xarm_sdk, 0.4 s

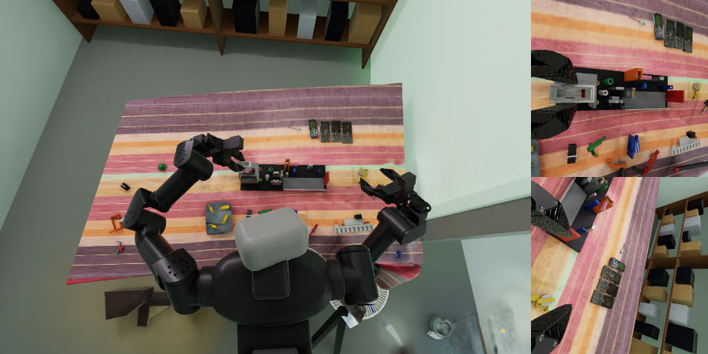R 380 -439 249, 76 32 -56, 38 -93 -1, 92. L 454 94 240, -3 -50 -87, -100 6 0, 27. Camera 66 0 1286, 30 0 -96, -5 -100 -2
right.set_servo_cartesian([379.8, -439.1, 249.5, -179.1, -55.8, 21.3])
right.set_gripper_position(850)
left.set_servo_cartesian([454.0, 94.0, 239.6, 179.9, -29.8, -93.4])
left.set_gripper_position(248)

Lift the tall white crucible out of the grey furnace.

left.set_servo_cartesian([449.7, 120.7, 239.3, 180.0, -29.4, -91.7])
left.set_gripper_position(5)
